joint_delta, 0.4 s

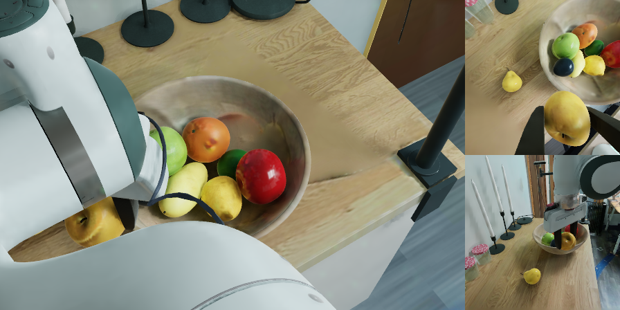R joints -8 -9 5 -121 -1 114 86, 512 -34 174, 0 -1 -100, -69 -72 0, 72. Camera 150 14 785, 46 -33 -83, -58 -81 0

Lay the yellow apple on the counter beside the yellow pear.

R537574540498494574460459
